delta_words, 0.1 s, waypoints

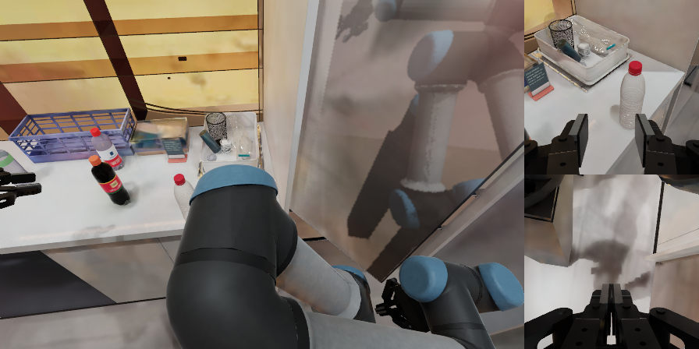R 315 731 178, -36 93 9, -26 -19 95, 1. L -489 411 338, 61 52 60, 71 0 -71, 35. Camera 1094, 0 75 66, 100 0 0

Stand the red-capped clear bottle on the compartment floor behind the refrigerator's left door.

R left 70 up 50 away 70 tipaway 1 cw 8 tipright 18 close 1 L right 0 tipaway 0 open 1
